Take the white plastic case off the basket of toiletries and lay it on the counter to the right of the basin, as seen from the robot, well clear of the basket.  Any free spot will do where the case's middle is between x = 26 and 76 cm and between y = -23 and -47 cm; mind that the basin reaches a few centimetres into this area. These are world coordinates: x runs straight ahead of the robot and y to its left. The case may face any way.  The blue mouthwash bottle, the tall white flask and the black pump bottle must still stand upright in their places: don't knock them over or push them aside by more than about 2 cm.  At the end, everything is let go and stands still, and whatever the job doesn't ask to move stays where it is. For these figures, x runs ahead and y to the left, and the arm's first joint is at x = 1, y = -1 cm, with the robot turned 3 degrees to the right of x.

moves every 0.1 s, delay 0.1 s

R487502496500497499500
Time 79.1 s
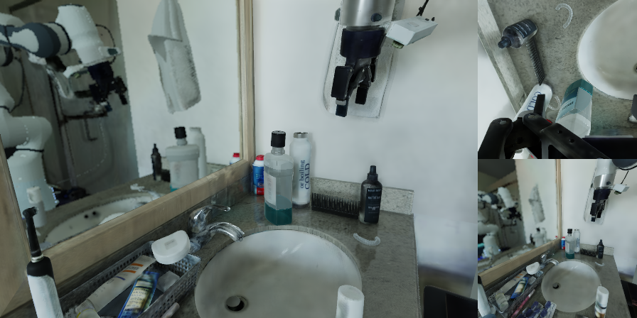C514 R561512401504596528429522433088e640452293

R474505492499493499500
R457508488498487498500
R444510486498483497500
R430512484497476496500
R420514483496471495500
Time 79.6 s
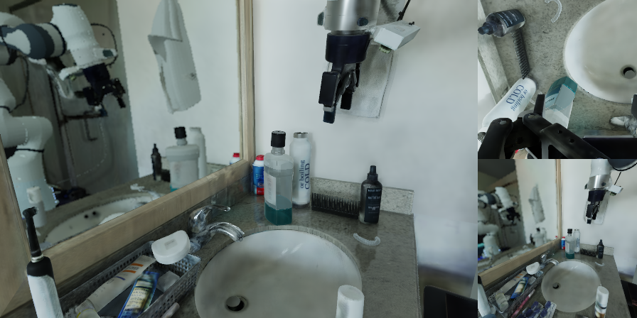C514 R550515396503596527438523425088e637450297

R414517483494466494500
R412519483494463494500
R412522485494461493500
R413524486494461493500
R413528486494461493500
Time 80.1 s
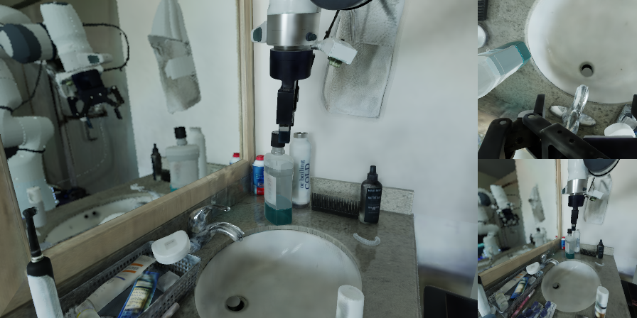C514 R521523387500597522479522405088e623447309

R412531486493461494500
R412536487494462494500
R412540488494464494500
R416546489495469495500
R418551491495473496500
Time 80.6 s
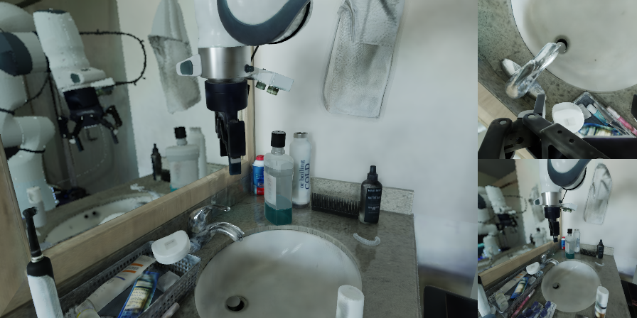C514 R492537379500599516527515405088e600450321

R427553494496483498500
R435553496497490500500
R448548499498495501500
R458542501499497501500
R468532503
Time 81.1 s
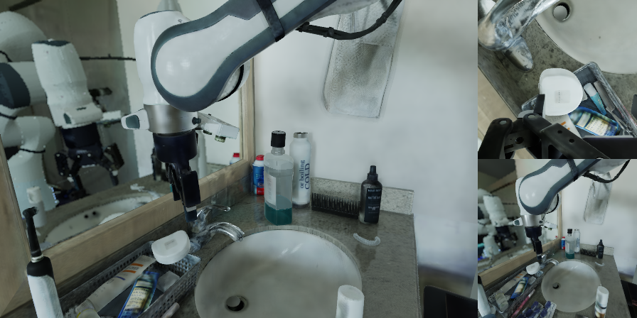C514 R470558375501599511545510411088e579459329

R475524504
R482512505
R487503505
R491497505
R493495504
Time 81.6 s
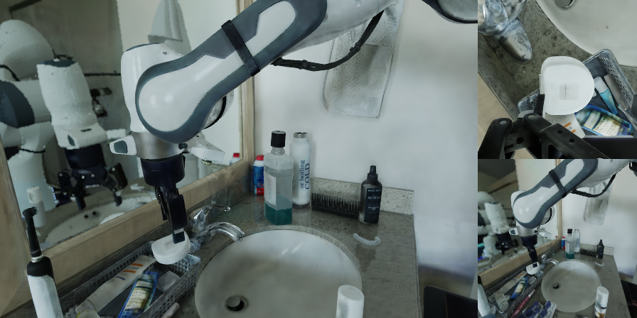C514 R464567375501599510546508411088e571464332

R494496503
R495496503
R496497503
R497499502
R498500501
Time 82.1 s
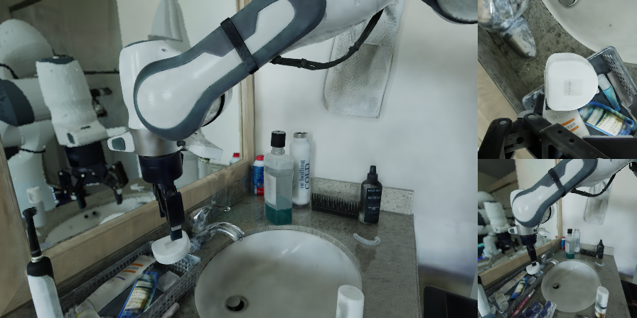C514 R463566375500599511546510412088e571464332

R499501501
hold
hold
hold
hold
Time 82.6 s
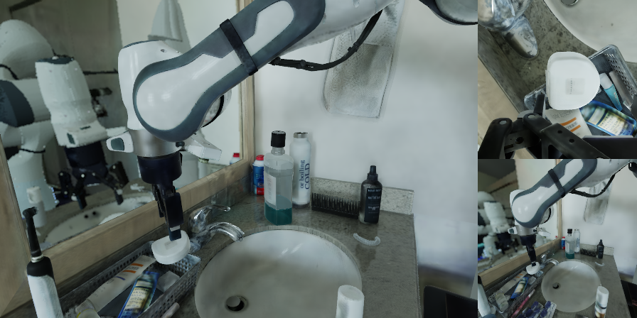C514 R462566376500599512546510412088e571465332

hold
R498505502
R495511504500498500500
R494516506
R494520507
R496522506500497499500
R497522506
R498520505
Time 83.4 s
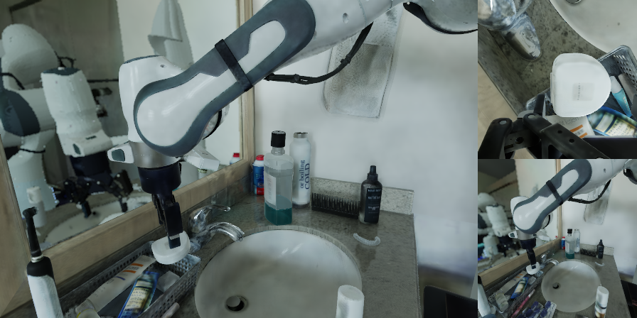C514 R461573378500599512546510412088e568468334

R499518504
R500516504
R501514503
R502513503
R502512503
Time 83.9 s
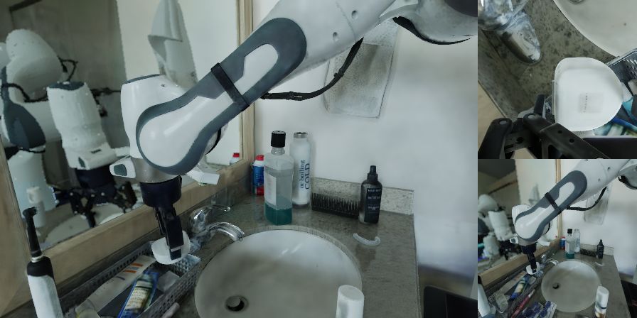C514 R460579379500599512546510412088e566470335

R503511502
R503510502
R504506501
R504503501
R504501501
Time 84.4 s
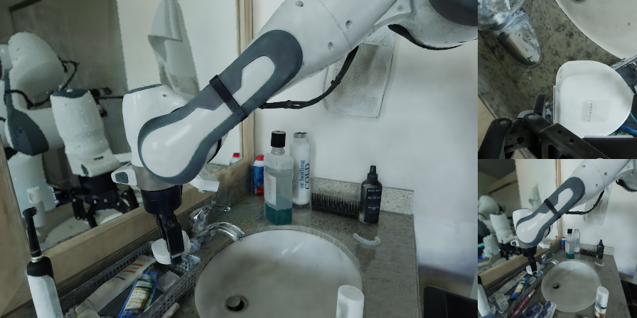C514 R460583380500599512546510412088e565471336

R504500500
R504500500
R504500500
R504499500500498500460
R504499500500499500460
R504499500500499500460
R504499500500500500460
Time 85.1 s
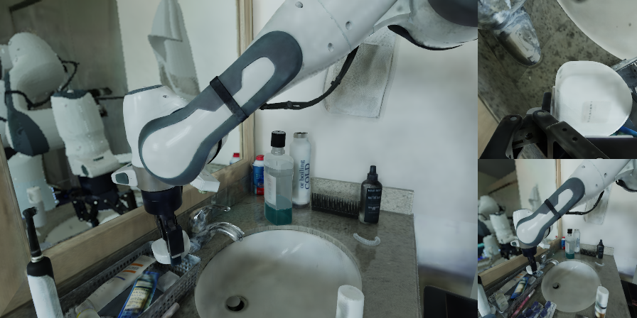C514 R460583380500599512548510413074e565472336

R504498500500500500460
R504498500500500500460
R503499500500500500460
R502499499
hold
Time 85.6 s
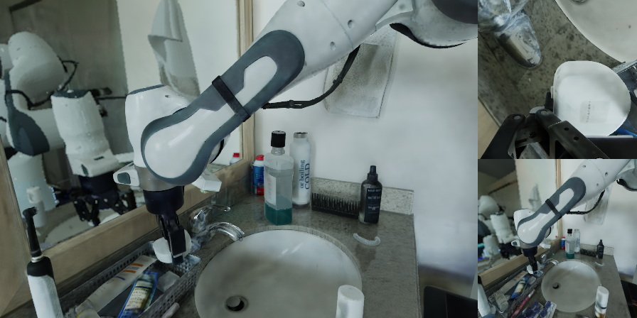C514 R461583380500599512548510413071e565471336

hold
hold
hold
R498499499
hold
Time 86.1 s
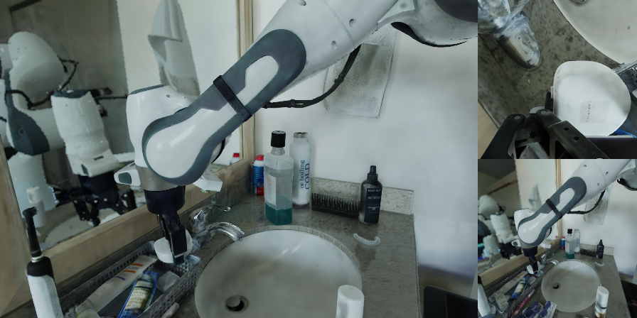C514 R461583380500599512548511413071e566470336

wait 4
R500490500
R502481499
R508468499
R514459498
R530454500499509499490
R543453503498517499490
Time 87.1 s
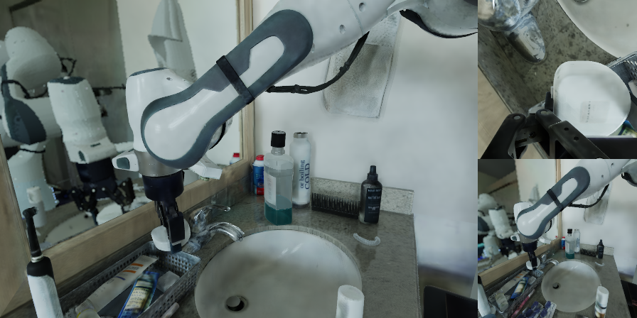C514 R461574380498599513547512413071e569467334

R556462507498528500490
R564471509499535501490
R566483510499539501490
R565492509499540502490
R561498508499541503490
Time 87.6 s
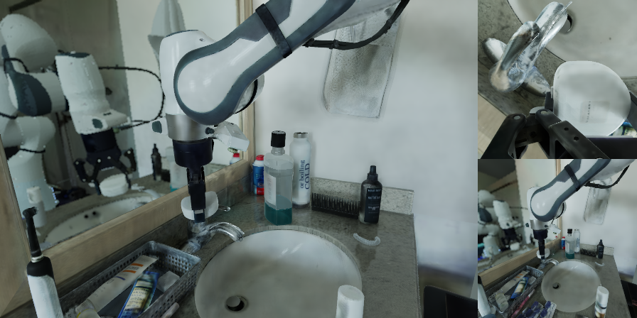C514 R481561385500599512509512401071e583457330

R556502509499541504490
R552505509500541504490
R549506510500541504490
R547508511500541504490
R545508512500541505490
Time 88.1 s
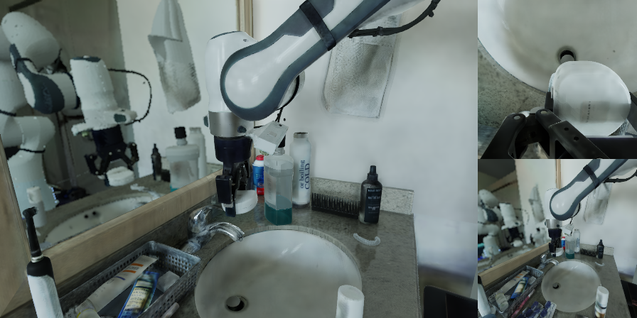C514 R498562390502599510463510408071e593452327

R544509513501541505490
R544510513501542505490
R544511513501542504490
R544512514501541504490
R544513516501541504490
